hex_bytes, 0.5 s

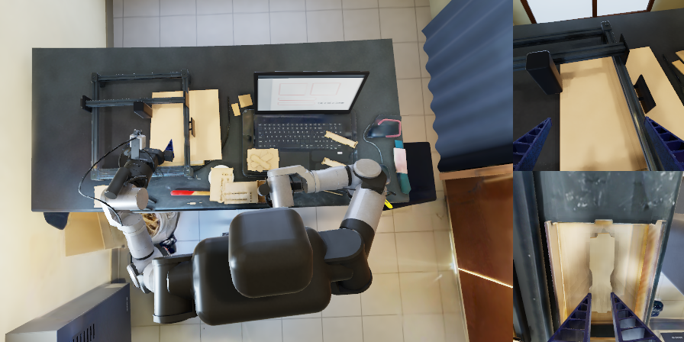R 56 1212 31, 1 100 0, 8 0 -100, 23. L -359 1066 214, 12 60 79, 99 -1 -14, 103. Camera 1234, 0 100 9, 100 0 0

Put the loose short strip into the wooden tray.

7F17FD820800800800FFF800800800800800800000
